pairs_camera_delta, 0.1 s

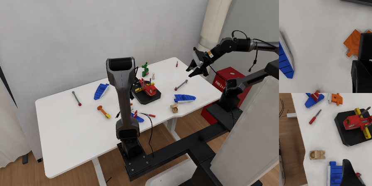R 275 -112 919, -60 51 61, -20 -84 51, 32. L -89 8 1045, -7 35 93, 68 70 -21, 10. Camera 840, 0 -73 -68

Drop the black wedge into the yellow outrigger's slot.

R: position x=-19 y=-15 z=-15 rotation rx=+8.1 ry=-11.6 rz=-3.7 grip=+1 | L: position x=+40 y=-56 z=-4 rotation rx=+13.9 ry=+5.0 rz=+3.8 grip=-10
